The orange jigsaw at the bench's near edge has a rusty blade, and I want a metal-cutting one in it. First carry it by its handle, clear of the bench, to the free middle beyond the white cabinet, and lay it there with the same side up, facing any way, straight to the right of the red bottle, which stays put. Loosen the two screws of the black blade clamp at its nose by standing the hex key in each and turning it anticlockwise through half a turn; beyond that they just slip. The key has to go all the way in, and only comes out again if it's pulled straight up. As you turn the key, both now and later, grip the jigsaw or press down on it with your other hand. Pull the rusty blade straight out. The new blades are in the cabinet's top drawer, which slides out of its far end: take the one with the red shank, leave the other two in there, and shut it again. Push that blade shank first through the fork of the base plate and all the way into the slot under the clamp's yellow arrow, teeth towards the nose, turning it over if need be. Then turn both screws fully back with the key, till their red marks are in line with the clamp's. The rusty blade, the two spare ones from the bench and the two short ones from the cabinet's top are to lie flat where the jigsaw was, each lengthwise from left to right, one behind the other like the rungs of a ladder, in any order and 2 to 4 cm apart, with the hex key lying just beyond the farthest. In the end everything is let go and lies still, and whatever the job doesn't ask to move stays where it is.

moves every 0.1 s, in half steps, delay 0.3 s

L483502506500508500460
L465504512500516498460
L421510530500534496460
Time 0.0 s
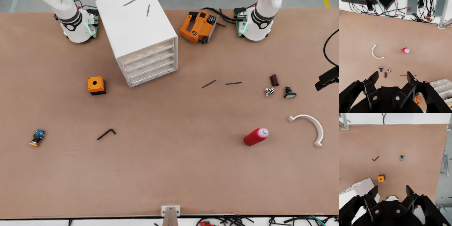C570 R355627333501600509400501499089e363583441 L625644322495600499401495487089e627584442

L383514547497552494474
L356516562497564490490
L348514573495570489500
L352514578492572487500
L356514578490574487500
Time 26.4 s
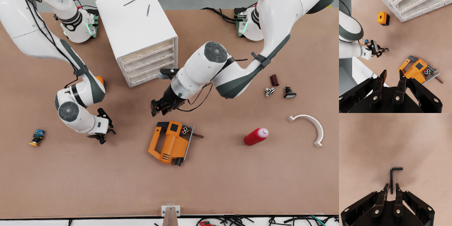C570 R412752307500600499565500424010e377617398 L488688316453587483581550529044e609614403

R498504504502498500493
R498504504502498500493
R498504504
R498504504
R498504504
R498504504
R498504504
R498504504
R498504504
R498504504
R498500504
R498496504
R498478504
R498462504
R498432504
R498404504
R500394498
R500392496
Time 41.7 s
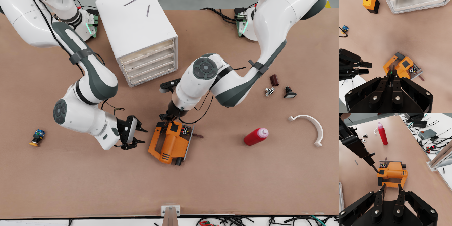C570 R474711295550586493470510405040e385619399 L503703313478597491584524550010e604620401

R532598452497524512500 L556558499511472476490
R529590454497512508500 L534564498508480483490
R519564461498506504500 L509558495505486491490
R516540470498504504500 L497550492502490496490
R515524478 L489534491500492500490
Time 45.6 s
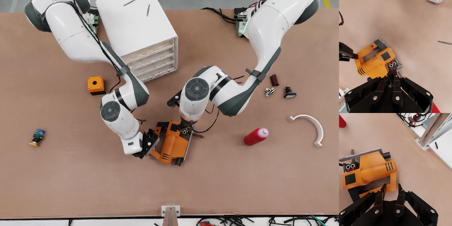C570 R478738288529594481443501418040e402637397 L519720313500600500574500567010e599625400

R527530475 L500516500
R525528477 L500516500
R524526479 L502514500
R522526481 L502512500
R518524484 L502510500
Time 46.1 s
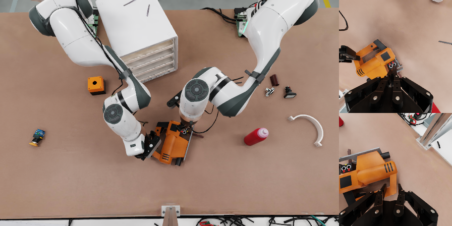C570 R480741286530593480443501418040e403641396 L519721313500600500574500567010e599626400

R516524484 L502510500
R514522484 L502508500
R514522486 L502508500
R514518486 L500506500
R512508484
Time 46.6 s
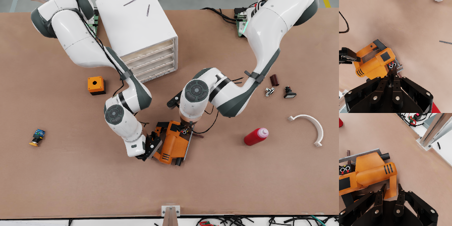C570 R481742286530593480443501418040e403643396 L519722313500600500574500567010e599626399

R508496483
R504486485
R501484492
R500486498
R498492502
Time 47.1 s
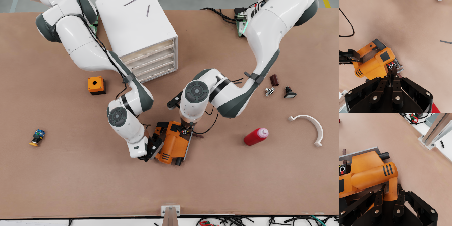C570 R482746285530593479443500418040e404648395 L519723313500600500574500568010e599626399

R497496506
R497498506
R497498506
R497498506
R497496504
R497496504
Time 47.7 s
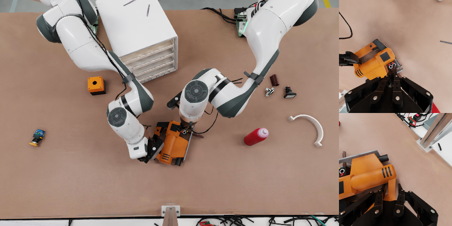C570 R483745284531593478442500418040e404648395 L519723313500600500574500568010e599626399

R498496504
R498496504
R498496504
R498498504
R497500504
R497502504
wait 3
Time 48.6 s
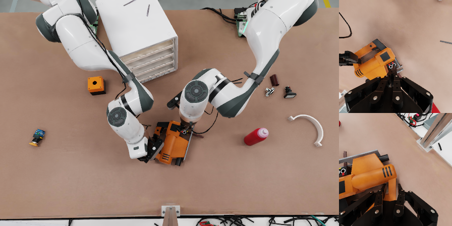C570 R482744284530593479443500418040e404647395 L519723313500600500574500568010e599626399

hold
R502498496
R502500496
R502500496498500500460
R502500498498500500460
R504500498498500498463
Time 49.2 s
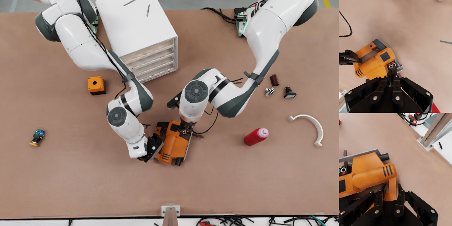C570 R482744285530593479443500418040e404647396 L519723313500600500574500568010e599626399

R504500498498500498476
R504500498498500498476
R504500498498500498476
R504500498
R504500498
hold
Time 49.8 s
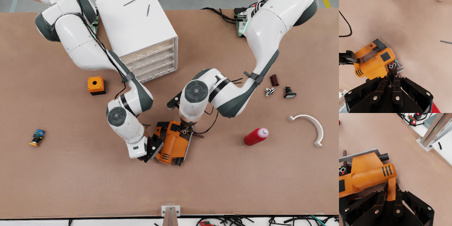C570 R482744284530593479442500418025e404647396 L519723313500600500574500568010e599626399

hold
hold
hold
hold
hold
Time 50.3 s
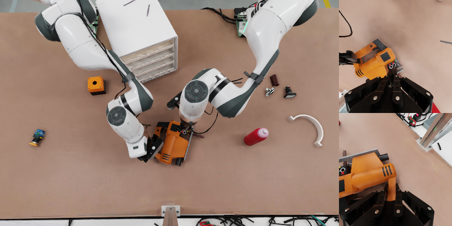C570 R482744284530593478442500418025e404646396 L519723313500600500574500568010e599626399

hold
L502502500
hold
L502504500
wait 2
L500504500
L498506500
L498510500
L498514500
L498518500
L498522500
L498522502
L498522502
L496520500
L496516500
